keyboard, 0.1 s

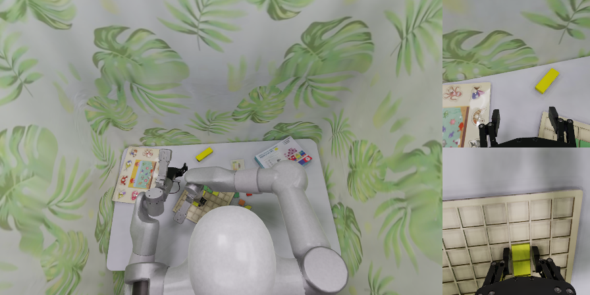R -125 1195 327, -9 100 -3, -88 -7 47, 32. L -206 1042 446, 12 59 80, 99 -3 -12, 71. Camera 1216, -1 89 45, 100 1 0

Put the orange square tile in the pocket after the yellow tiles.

R> d2 r9 w1 x1
